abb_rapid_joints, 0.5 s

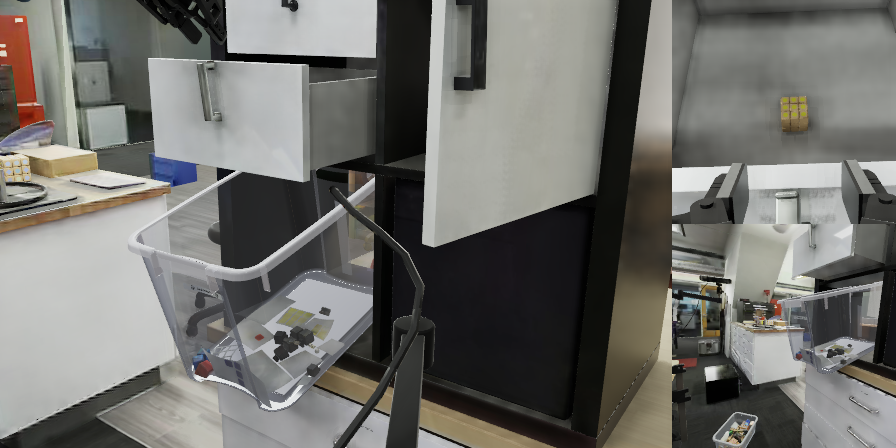R joints -195 -97 85 -124 -80 -10, 600 27 560, 73 -1 -69, -1 -100 0, 46. Camera -113 -741 570, 77 57 -28, 59 -80 0
MoveAbsJ [-194.6,-97.2,84.9,-123.5,-80.0,-9.6], vmax, fine, tool0;
g_MoveTo 46.0;

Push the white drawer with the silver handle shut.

MoveAbsJ [-195.9,-103.0,93.5,-128.1,-78.8,-10.2], vmax, fine, tool0;
g_MoveTo 46.5;
